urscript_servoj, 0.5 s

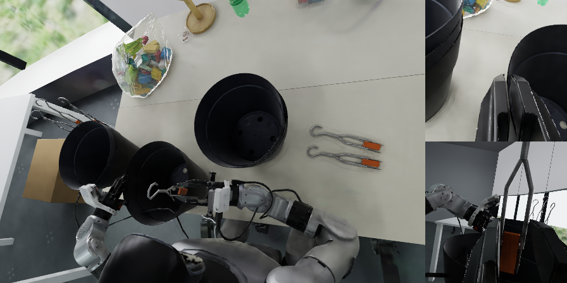R joints -36 -25 63 -17 35 -26 16, 147 118 226, -5 87 48, 99 -4 16, 24. L joints 35 40 81 -27 -58 61 -43, 166 365 173, 92 -4 -38, 3 -98 18, 3. Camera 155 -204 718, 20 46 -87, 13 -89 -44
servoj([-0.6358, -0.4427, 1.1063, -0.3054, 0.6040, -0.4489, 0.2851]) # right
rq_move(181) # right
servoj([0.6089, 0.6942, 1.4135, -0.4679, -1.0208, 1.0708, -0.7484]) # left
rq_move(244) # left

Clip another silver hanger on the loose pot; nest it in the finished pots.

servoj([-0.5978, -0.3938, 1.1227, -0.1735, 0.5842, -0.5671, 0.3645]) # right
rq_move(255) # right
rq_move(255) # left
